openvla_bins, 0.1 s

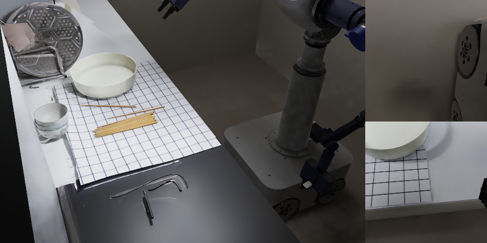R -89 -492 1631, -68 67 28, -29 -60 74, 82. L 580 330 1658, -13 80 58, -43 -57 70, 82. Base. Camera 893, 0 -78 -63

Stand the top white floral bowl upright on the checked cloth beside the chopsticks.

128 128 128 128 128 128 254 128 128 128 128 128 128 255 132 130 129
